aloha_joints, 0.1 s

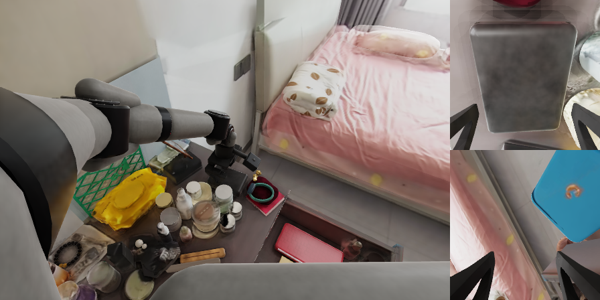R joints -65 94 -121 -117 -119 -24 -49, 158 -455 86, 24 -59 -77, -29 71 -64, 59. L joints -60 15 -83 -64 -8 18 -61, 520 64 48, -6 4 -100, -91 42 7, 88. Torso joints 659. Base. Camera 67 60 625, 69 0 -72, -1 -100 -1
[-1.047, 0.261, -1.448, -1.124, -0.142, 0.322, -1.067, 0.98, -1.139, 1.648, -2.118, -2.043, -2.076, -0.422, -0.848, 0.65, 0.659, 0.000, 0.000, 0.000]

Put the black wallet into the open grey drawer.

[-1.041, 0.256, -1.448, -1.115, -0.147, 0.319, -1.066, 1.00, -1.139, 1.648, -2.118, -2.043, -2.076, -0.422, -0.848, 0.66, 0.659, 0.000, 0.000, 0.000]
